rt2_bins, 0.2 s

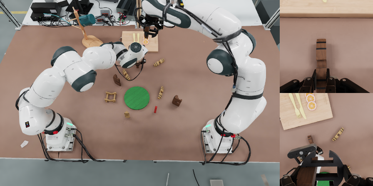R 530 -77 366, 0 0 -100, -24 -97 0, 83. L 524 15 31, 34 0 -94, 2 -100 1, 21. Camera -281 -27 1123, 44 2 -90, 2 -100 -1

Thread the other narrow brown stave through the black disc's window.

0 128 128 128 128 128 128 130 128 128 128 128 128 128 255
